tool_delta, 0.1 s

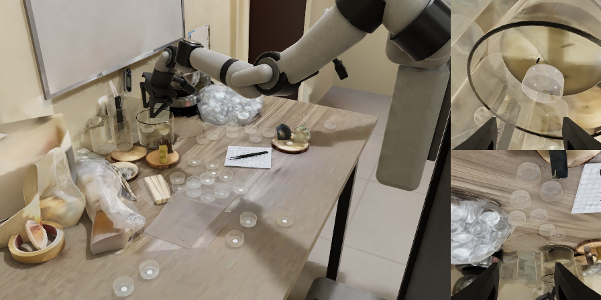R 200 427 1165, -50 86 9, -17 0 -98, 38. L -214 507 1131, -39 92 7, 49 27 -83, 45. Camera 611, 0 49 87, 100 0 0

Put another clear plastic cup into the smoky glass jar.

R500500500500500500501 L505504474495511485501
